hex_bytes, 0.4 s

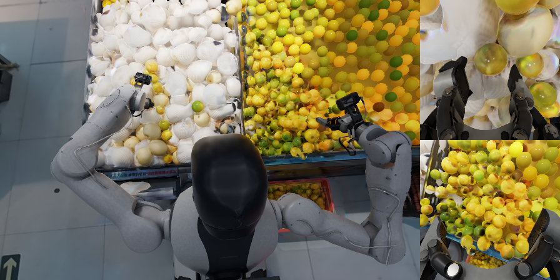R 452 850 375, -36 57 74, 90 -2 44, 121. L -311 1031 499, -4 93 37, 96 13 -23, 53. Camera 1172, -1 96 29, 100 1 0

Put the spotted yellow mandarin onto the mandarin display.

8008008008008008000008007F88E88017F87FE96E
